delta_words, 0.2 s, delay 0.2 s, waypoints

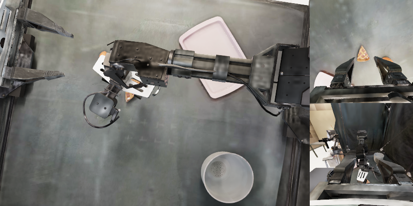R -164 423 114, 99 1 -17, -17 0 -99, 62. L -75 679 89, -7 98 -16, -88 2 47, 62. Camera 735, 0 100 7, 100 0 0

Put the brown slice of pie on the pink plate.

R right 0 L right 4 down 26 tipright 1
